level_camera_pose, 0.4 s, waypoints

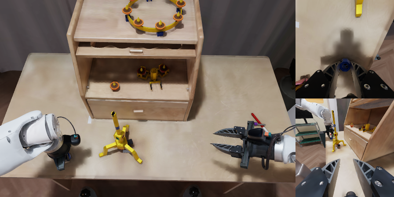R 215 695 270, -86 42 30, 33 0 94, 35. L -305 842 261, 0 100 1, 29 1 -96, 28. Camera 861, 0 85 52, 100 0 0
R554674318414542530533500594035 L424710315500600501529501404028

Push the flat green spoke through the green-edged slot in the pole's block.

R552674318414542530533500594036 L424709315500600501529501404042
